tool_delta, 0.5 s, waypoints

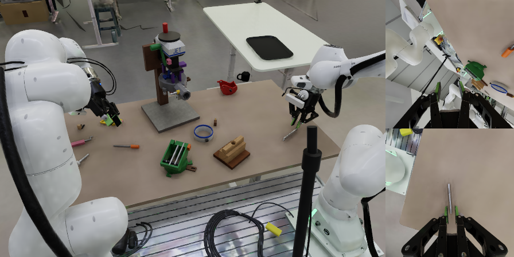R 446 785 913, -20 97 -14, -62 -1 79, 21. L -274 629 739, 58 47 -67, 29 65 71, 53. Camera 834, 0 66 75, 100 0 0

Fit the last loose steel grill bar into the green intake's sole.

R478494501500502503500 L500500500500500500499
